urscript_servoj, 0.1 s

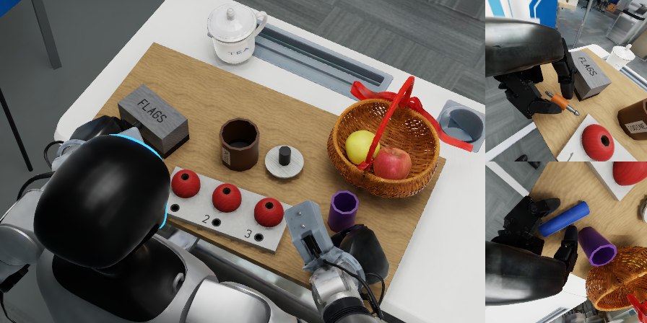R joints -17 -62 45 -18 35 40 -40, 278 -164 75, 13 46 -88, 97 -25 1, 37, tips 11 62 136, 7 107 128, -39 46 65. L joints 7 30 -6 -29 28 48 -9, 265 187 106, 21 -51 -83, -95 -31 -5, 15, tips 1 -72 122, 5 -99 123, -41 -44 58. Camera -313 -317 1216, 50 26 -83, 46 -89 0
servoj([-0.2934, -1.0804, 0.7892, -0.3087, 0.6187, 0.7037, -0.6978]) # right
rq_move(155) # right
set_thumb([0.011, 0.062, 0.136]) # right
set_index([0.007, 0.107, 0.128]) # right
set_middle([-0.039, 0.046, 0.065]) # right
servoj([0.1193, 0.5164, -0.0992, -0.5094, 0.4873, 0.8327, -0.1541]) # left
rq_move(217) # left
set_thumb([0.001, -0.072, 0.122]) # left
set_index([0.005, -0.099, 0.123]) # left
set_middle([-0.041, -0.044, 0.058]) # left

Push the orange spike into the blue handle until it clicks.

rq_move(138) # right
set_index([0.007, 0.106, 0.128]) # right
servoj([0.1172, 0.5215, -0.0951, -0.5092, 0.4946, 0.8353, -0.1553]) # left
rq_move(255) # left
